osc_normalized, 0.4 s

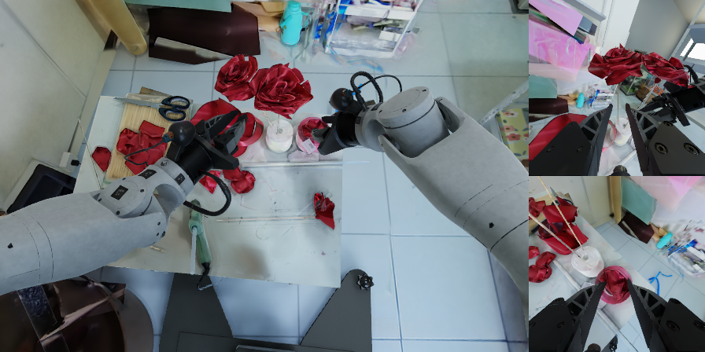R 617 -47 75, 38 44 -81, 76 -65 0, 41. L 574 121 162, 84 -50 -21, -42 -84 34, 28. Camera 269 41 734, 32 3 -95, 11 -99 1

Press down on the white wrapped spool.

[-0.030, -0.032, 0.066, 0.000, 0.000, 0.000, -0.03, 0.000, 0.000, 0.000, 0.000, 0.000, 0.000, 0.32]
